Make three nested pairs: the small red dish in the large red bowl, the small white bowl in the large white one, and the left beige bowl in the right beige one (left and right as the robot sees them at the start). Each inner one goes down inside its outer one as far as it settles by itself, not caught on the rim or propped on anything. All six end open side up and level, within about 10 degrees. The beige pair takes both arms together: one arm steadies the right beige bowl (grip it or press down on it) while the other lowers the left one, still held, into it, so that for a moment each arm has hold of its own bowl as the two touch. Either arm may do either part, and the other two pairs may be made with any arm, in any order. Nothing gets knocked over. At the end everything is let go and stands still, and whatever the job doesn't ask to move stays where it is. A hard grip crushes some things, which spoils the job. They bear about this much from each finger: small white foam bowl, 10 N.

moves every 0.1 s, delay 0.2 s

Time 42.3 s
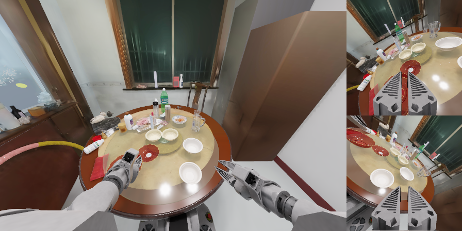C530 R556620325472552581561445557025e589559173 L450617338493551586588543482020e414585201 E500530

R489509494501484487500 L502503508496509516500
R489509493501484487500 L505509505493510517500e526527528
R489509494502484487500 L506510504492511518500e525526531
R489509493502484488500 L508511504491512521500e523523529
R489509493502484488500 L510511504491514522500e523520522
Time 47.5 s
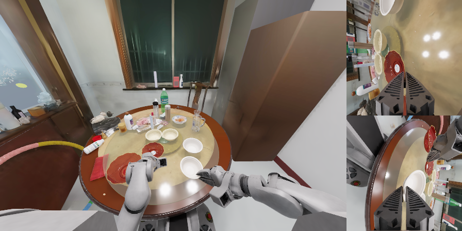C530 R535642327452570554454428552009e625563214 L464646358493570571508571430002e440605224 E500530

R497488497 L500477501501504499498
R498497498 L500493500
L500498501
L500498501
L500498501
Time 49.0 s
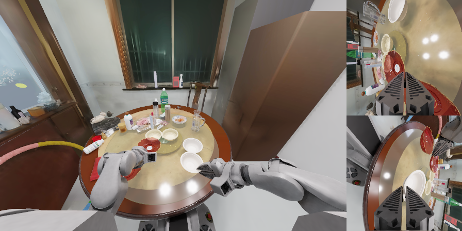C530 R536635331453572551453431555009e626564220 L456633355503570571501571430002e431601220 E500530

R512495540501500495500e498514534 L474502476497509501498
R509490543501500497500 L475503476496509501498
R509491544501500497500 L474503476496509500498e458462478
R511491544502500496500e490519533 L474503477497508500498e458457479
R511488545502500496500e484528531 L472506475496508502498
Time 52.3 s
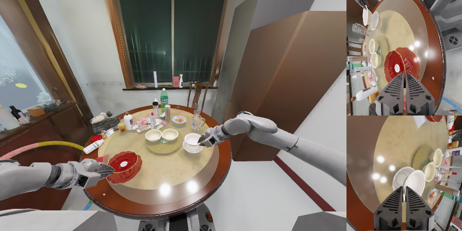C530 R547634377466582545442444559009e620574267 L419633328528578556476562425002e392555197 E500530

R501517496 L500515500
R500513497 L500512501
R499510498 L499509502
R498508498 L499507502
R498505498 L499504502
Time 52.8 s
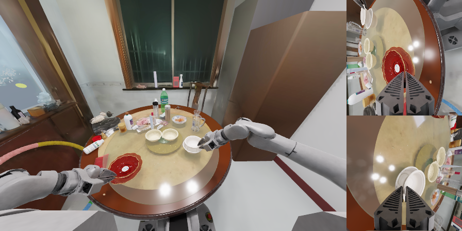C530 R548641376465582546443443559009e620575264 L420642326528578556476562425002e392556198 E500530

R498505498 L500503502
R498506498 L500504502
R499506498 L499504503
R499506499 L499504503
R498507499 L500504503
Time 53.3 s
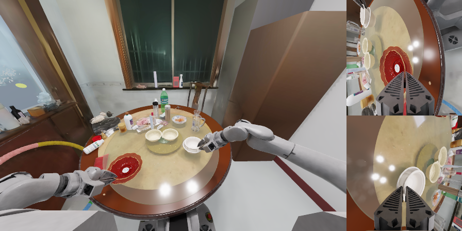C530 R547643376465582546443443559009e619576264 L419645326528578556476562425002e393557198 E500530

R498505498 L500502502
R498502498500500500507 L499500502500501500514
R499501498500500500507 L499500502500501500509
L500499502500500500506
hold
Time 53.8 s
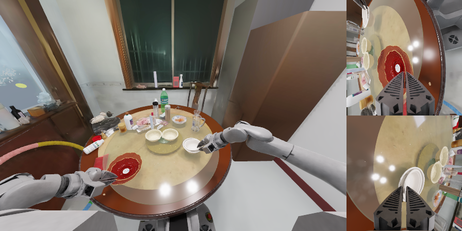C530 R547645376465582546443443559013e619577263 L419646327528578555476562425008e393558198 E500530

hold
hold
hold
hold
hold
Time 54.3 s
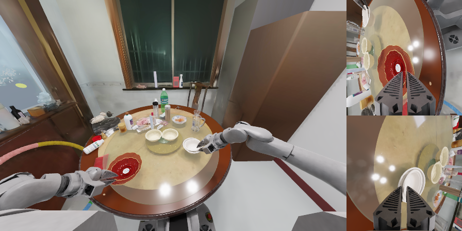C530 R547645376465582546443443559015e619577263 L419646327528578556476562425011e392557198 E500530

hold
R502494497 L498492495
R504489494 L495484489
R507487491 L495476485
R508487490 L497471483
R506492492 L499480487
R505486492500500500507 L504484507501504500517
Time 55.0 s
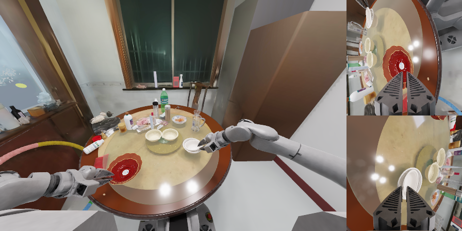C530 R548640374465581546443442558015e622574262 L417637324528578556476562425011e393554196 E500530

R504475491500501501507 L507480526503507500517
R494484498502503502500e497507495 L508485536504508500509
R484497506503504502500e486523499 L509493538504507500500
R474503506501504505500 L510496539504507500500
R482500505501503504500 L506495527503505500500
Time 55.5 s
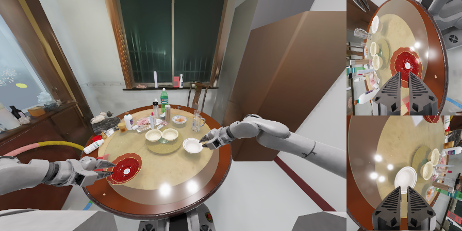C530 R549631373465579550445440558021e624571260 L419630331533576556471564429027e389552202 E500530

R483499508502503503500 L505495527503505500500
R479501510503503503500 L509497532503506500500
R474499512503504504500 L509495538503507500500
R482499508502503503500 L506494527503505500500
R482498508502502504500 L504494528504505500500
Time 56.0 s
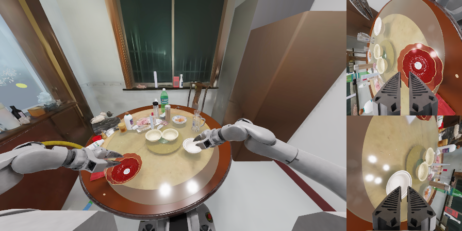C530 R539632377464575555452434559021e617580261 L423631346539574555465567434027e382553218 E500530

R479500511503503504500 L508498532503506499500
R476501513504504504500 L507494539504507500500e492484544
R483500509502503503500 L504492529503505501500
R483500509502503503500 L504492528503504500500
R480501512503504503500 L508495533503506499500
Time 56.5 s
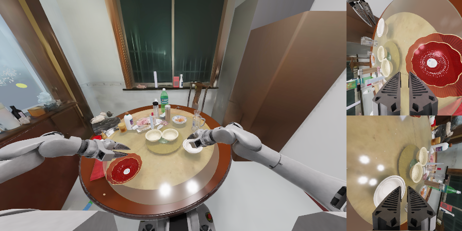C530 R529632382463570561459429557021e609587263 L427631360545572554460570440027e379549235 E500530

R475500512503504504500 L507492540504507500500
R483499509502502503500 L501486532505504501500e502508524
R483499509502502503500 L500481536506504500500e504521520
R480501512503504504500 L510491536504506498500
R476501513504504505500 L507484546506506499500
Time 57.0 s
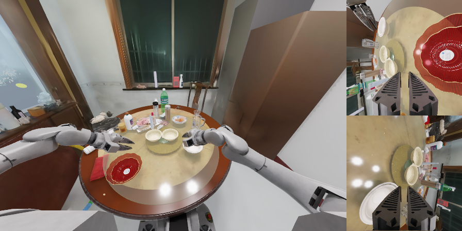C530 R520631390463565566466424556021e601592268 L430632375549570551456571445027e379545254 E500530

R483501508502503503500 L504481537506504499500
R484502508502502502500 L506484534505504499500
R480504511503503503500 L508493535504505499500
R479505512503503503500 L510489539505506498500
R484503508502502503500 L509487531504505498500
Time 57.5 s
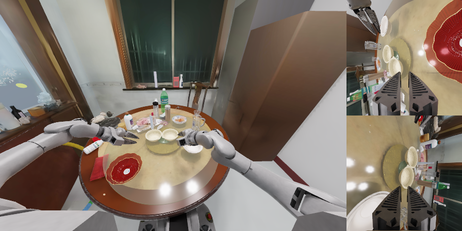C530 R511632393464559572473419553021e593597266 L434632387555567549452574452027e383553267 E500530

R491507507 L509495522503503499500
R495513505 L507505515
R495514503 L507509510
R494511502 L506507508501501499500
R495509502 L506505506
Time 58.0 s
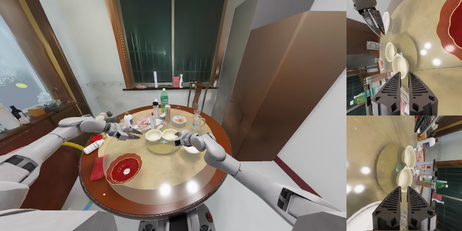C530 R506635397464556575478417551021e587600266 L437633398558565549451576457027e388557280 E500530

R496507501 L505504505
R496506500 L504504504501502499500
R495506500 L503504503
R495506500 L503502504
R496506500 L503503503
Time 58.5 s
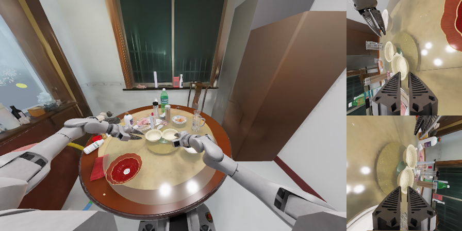C530 R505639398464556575477417551021e585600266 L438636401559564549451577459027e391558284 E500530

R496506500 L503503503
R496505499 L503502501
R496503499 L502499500
R496502498
R496502498
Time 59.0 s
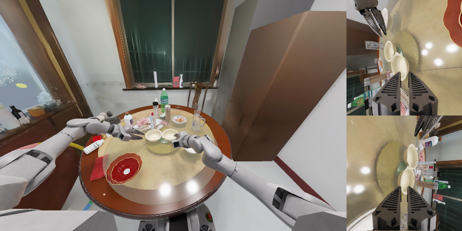C530 R505640399464556575477417551021e584600267 L439637402560564549451577459027e392558286 E500530

R497502498
R497502498
R498501499
hold
hold
hold
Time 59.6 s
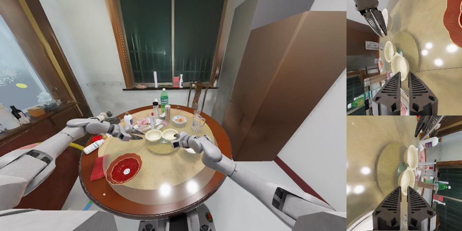C530 R504641398464556574477417551021e584600267 L439637402560564548451577459027e393558286 E500530

hold
R498509506500501500500 L505510504
R495518511 L510519508
R494518514 L513520509
R493516514500501500500 L512516511
R493512514 L511513511
R493509514 L510511511
R496504509 L506506508
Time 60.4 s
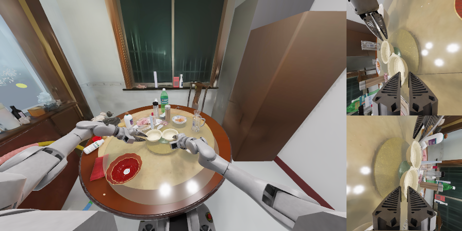C530 R502649404465556575478417552021e579601269 L444646405560564548451577460027e397559291 E500530

R498501503 L502501504
R499500500500500500478 L499500502500500500473
R499500500500500500478 L499501501500500500473e501497503
R499499500500500500495 L500500501499500500492
L498499502500499500494
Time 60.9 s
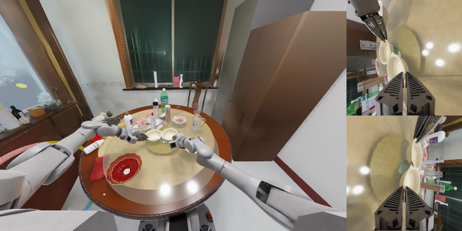C530 R501651407465556575478417552005e577601271 L446648407561563548451577460007e399559294 E500530

L500499501500500500494
L500502499500500500494
L496495498
L491488498
L492480497
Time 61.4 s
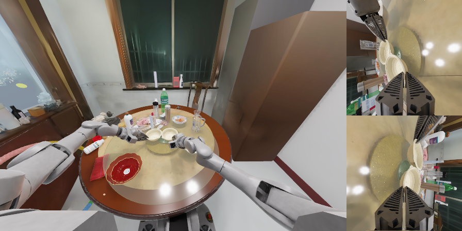C530 R500650407465556575478417552004e576601271 L446647408560564548451577460006e399559294 E500530

L496476497
L497479497
L497489498
L500491500
L502490500
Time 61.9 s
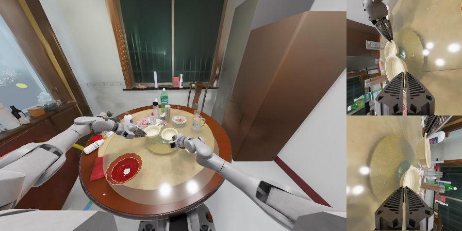C530 R500650407465556575478417552004e576601271 L443637407560563548451577460006e396557291 E500530

L501489500
L500492500
L500494500
L501495500
L501495500
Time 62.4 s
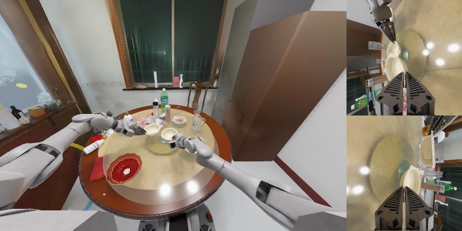C530 R500650407465556575478417552004e576601271 L444632407560563548451577460006e394556290 E500530

L501495501
L500495501
L500495501
L500497501
hold
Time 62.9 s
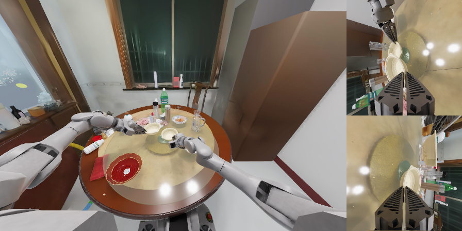C530 R500650407465556575478417552004e576601271 L445630407560564548451577460006e394556289 E500530

hold
hold
L514501501499500501494
L529502502
L531503502500500501494
L531505501
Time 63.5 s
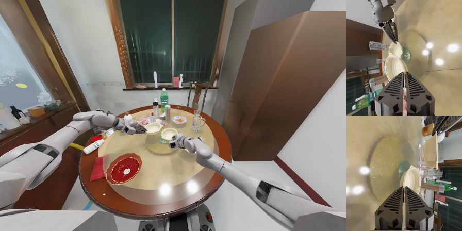C530 R500650407465556575478417552004e576601271 L448629408559565548450576459006e394557289 E500530

L535505501499500502494
L531505501
L532504501
L531506501499500502494
L530505500
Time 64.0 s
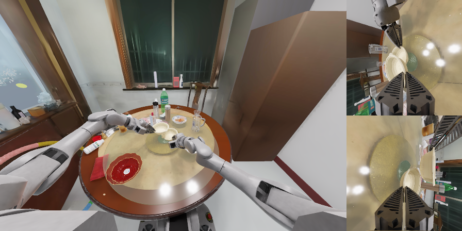C530 R500650407465556575478417552004e576601271 L463630409558566548449575459006e397562289 E500530

L518503501
L514504500
L514504500500500502494
L515503500
L513503500
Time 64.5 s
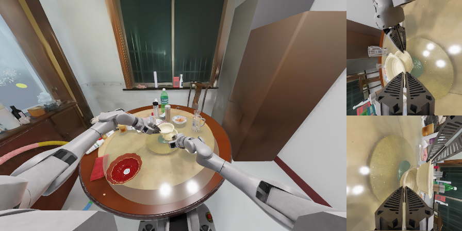C530 R500650407465556575478417552004e576601271 L474631410557567548447574458006e400566291 E500530

L510503500
L508503500
L507503500
L507503500
L507502500
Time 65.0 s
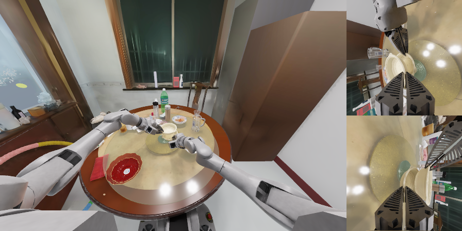C530 R500650407465556575478417552004e576601271 L479632410556568548447574458006e402567292 E500530

L506502500499500502494
L504502500
L502499502
hold
hold
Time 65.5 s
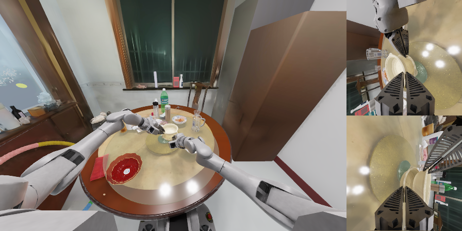C530 R500650407465556575478417552004e576601271 L482633409556569547446573457006e404568293 E500530

hold
hold
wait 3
L499507502
L498512503501500501494
L499511503
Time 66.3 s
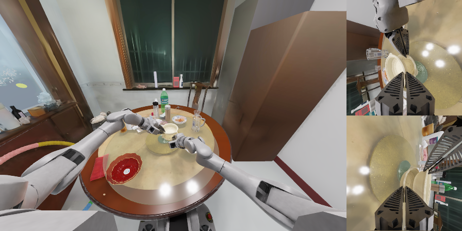C530 R500650407465556575478417552004e576601271 L482633410555569547446572457006e404568293 E500530

L500509501
L500506501
L499505501
L499506500
L499507500
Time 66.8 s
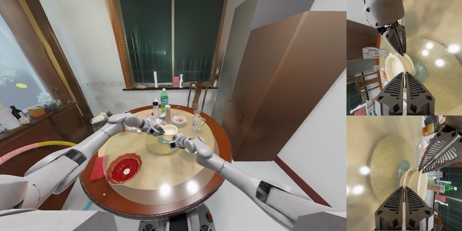C530 R500650407465556575478417552004e576601271 L481637411555569548445572458006e405568294 E500530

L499508500
L499508499
L499505499
L499504499
L499504498
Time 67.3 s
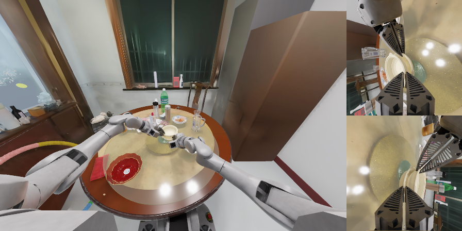C530 R500650407465556575478417552004e576601272 L481639412555569548445573459006e405568294 E500530

L499503498
L499503499
L498503499
L498503499
L499503499
L499502499
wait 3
R500501500500500500514
R500501500500500500508
R500501500500500500505
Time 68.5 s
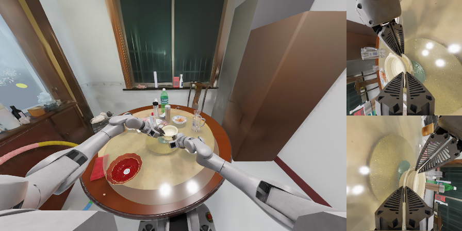C530 R500650407465556575478417552005e576601271 L481640411555569548445572458006e406569294 E500530

L502498500
L502498500
L501498501
R503496494 L501499501
R505492489
R511486486 L502502499
R514482485 L502505498500501500494
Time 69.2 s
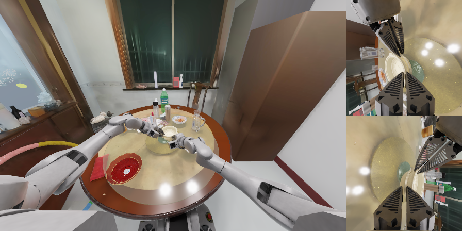C530 R500649405464556575478417551012e577601270 L480641411554569548445572458006e405569294 E500530

R511487491 L501506497
R509488495 L500506498
R509485496 L500506498
R509485497 L500507497
R508488498 L500507497
